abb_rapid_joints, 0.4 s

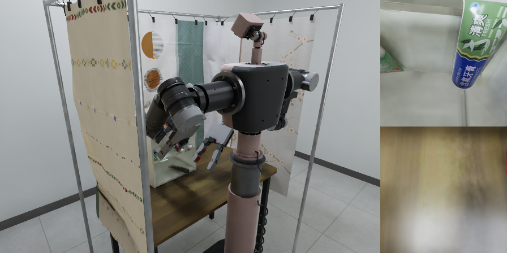R joints -85 96 89 -96 35 98 -84, 298 9 124, 0 66 -75, 100 1 1, 106. L joints -133 -95 -26 113 0 -123 -69, 400 168 212, 62 6 -78, -9 100 1, 106. Camera -596 848 805, 72 -60 -34, -64 -77 0
T_ROB_R: MoveAbsJ [-85.4,96.4,88.6,-96.5,34.9,98.2,-84.1], vmax, fine, tool0;
T_ROB_R: g_MoveTo 105.9;
T_ROB_L: MoveAbsJ [-133.0,-95.1,-26.5,113.4,-0.5,-123.1,-69.4], vmax, fine, tool0;
T_ROB_L: g_MoveTo 106.0;

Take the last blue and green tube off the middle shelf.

T_ROB_R: g_MoveTo 105.6;
T_ROB_L: MoveAbsJ [-133.2,-96.6,-24.2,108.0,3.0,-119.5,-71.9], vmax, fine, tool0;
